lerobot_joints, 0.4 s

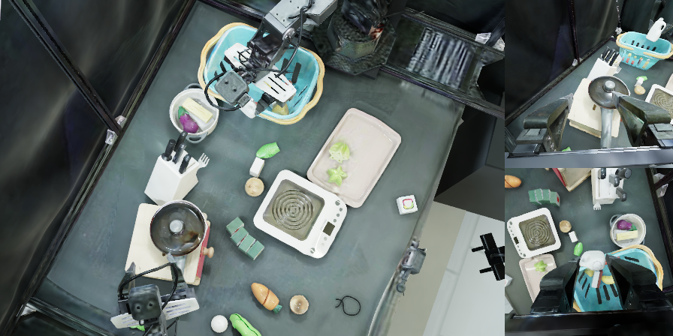R joints -22 -13 17 2 62 -3, 129 -121 227, 12 37 -92, 95 -32 -1, 40. L joints 37 -57 66 -1 11 0, 165 247 222, 55 -75 -37, -80 -60 3, 62. Camera -47 257 1250, 11 -24 -96, -91 -41 0
{"right_j1.pos": -21.9, "right_j2.pos": -12.8, "right_j3.pos": 16.9, "right_j4.pos": 2.2, "right_j5.pos": 62.1, "right_j6.pos": -2.9, "right_grip.pos": 64, "left_j1.pos": 37.3, "left_j2.pos": -56.9, "left_j3.pos": 66.2, "left_j4.pos": -1.5, "left_j5.pos": 10.6, "left_j6.pos": 0.1, "left_grip.pos": 100}

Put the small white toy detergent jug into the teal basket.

{"right_j1.pos": -30.8, "right_j2.pos": -18.6, "right_j3.pos": 22.7, "right_j4.pos": 6.9, "right_j5.pos": 64.7, "right_j6.pos": -16.1, "right_grip.pos": 0, "left_j1.pos": 37.3, "left_j2.pos": -56.9, "left_j3.pos": 66.2, "left_j4.pos": -1.5, "left_j5.pos": 10.6, "left_j6.pos": 0.1, "left_grip.pos": 100}
